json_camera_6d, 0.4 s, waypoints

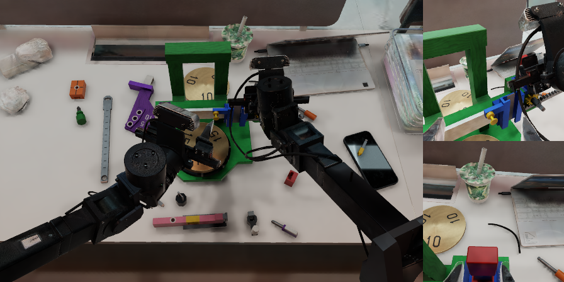R 118 -125 812, -3 -55 83, 100 -4 1, 27. L -31 -39 690, 43 -69 58, 90 36 -23, 55. Camera 862, 1 -48 -88
{"right": {"position": [0.118, -0.125, 0.812], "rotation": [-0.029, -0.832, -0.554, 0.999, -0.041, 0.010], "gripper": 0.027}, "left": {"position": [-0.031, -0.039, 0.690], "rotation": [0.056, -0.625, -0.779, 0.903, 0.365, -0.228], "gripper": 0.055}}

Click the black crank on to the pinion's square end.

{"right": {"position": [0.118, -0.127, 0.807], "rotation": [-0.022, -0.824, -0.567, 0.999, -0.037, 0.015], "gripper": 0.027}, "left": {"position": [-0.031, -0.039, 0.689], "rotation": [0.055, -0.624, -0.779, 0.902, 0.365, -0.229], "gripper": 0.054}}
